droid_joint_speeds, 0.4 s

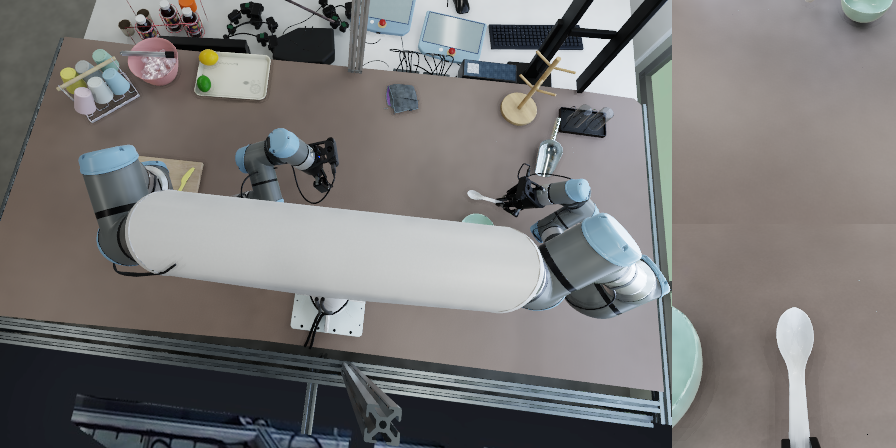R joints 64 -90 60 8 146 -10, 421 -617 42, 10 55 -83, 98 -19 0, 16. L joints -31 -125 -123 -90 -111 -2, 357 47 305, 10 -41 -91, -97 -24 0, 87. Camera -177 -19 1624, 27 2 -96, 11 -99 1

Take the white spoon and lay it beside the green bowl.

[-0.02, 0.03, -0.06, 0.05, -0.02, 0.01, 0.99, 0.00, 0.00, 0.00, 0.00, 0.00, 0.00, 0.00]
